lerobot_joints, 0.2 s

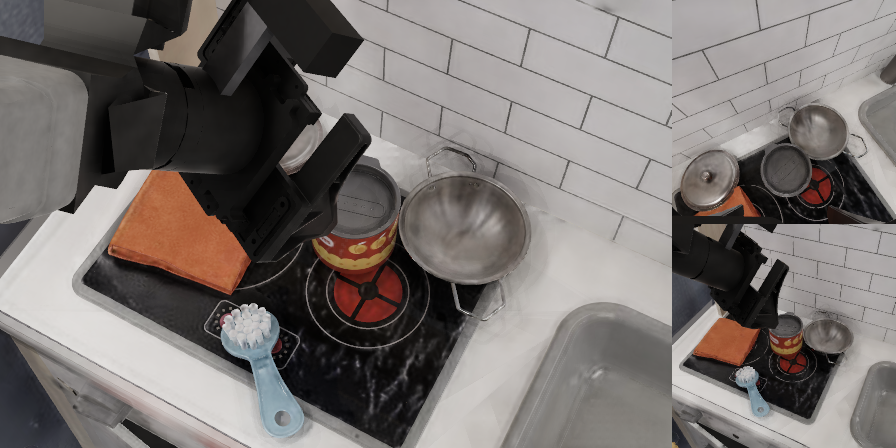R joints 13 98 54 -7 30 31, 397 26 114, 65 -36 -67, -48 -88 0, 74. Camera 95 -175 676, 45 25 -86, 48 -88 0
{"j1.pos": 13.1, "j2.pos": 97.9, "j3.pos": 54.0, "j4.pos": -6.9, "j5.pos": 29.6, "j6.pos": 30.9, "grip.pos": 100}

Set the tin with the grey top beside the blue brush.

{"j1.pos": 13.1, "j2.pos": 101.0, "j3.pos": 51.9, "j4.pos": -3.0, "j5.pos": 30.5, "j6.pos": 31.8, "grip.pos": 100}
